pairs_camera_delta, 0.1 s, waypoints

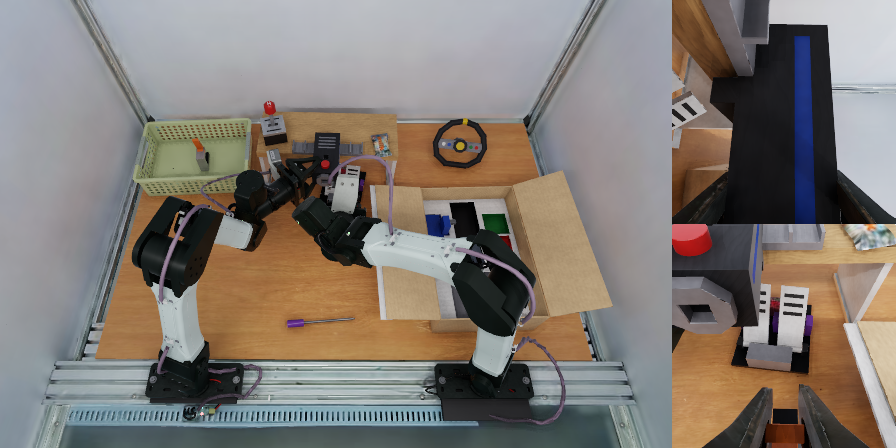R 18 -45 955, 9 -48 87, 100 7 -7, 16. L -44 -131 990, 76 -56 33, -1 -51 -86, 46. Camera 961, 0 -50 -86

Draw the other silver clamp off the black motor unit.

R: position x=-3 y=-3 z=-3 rotation rx=+0.3 ry=-0.8 rz=+0.0 grip=-16 | L: rotation rx=-0.2 ry=-0.7 rz=-0.2 grip=-16
